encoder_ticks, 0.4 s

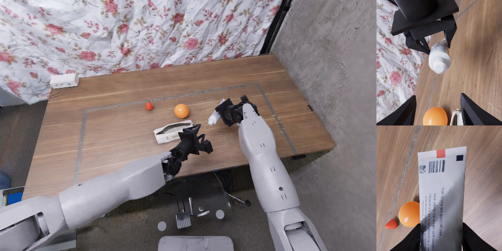R joints -11 -4 12 86 -87 -25 -54, 667 -94 147, 59 25 -77, -57 -55 -61, 43. L joints 27 42 -72 -97 -9 14 -18, 551 5 171, 79 -56 -23, -47 -32 -82, 49. Torso joints -57. Base. Head 0 59. Camera 160 58 847, 53 0 -85, 0 -100 1
1920,2005,2184,3028,1055,1764,1437,43,2350,2521,1229,939,1943,2203,1845,49,-57,0,0,2048,2048,2714

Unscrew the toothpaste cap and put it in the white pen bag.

1920,2005,2184,3028,1055,1764,1437,37,2362,2506,1218,963,1921,2185,1842,50,-57,0,0,2048,2048,2715
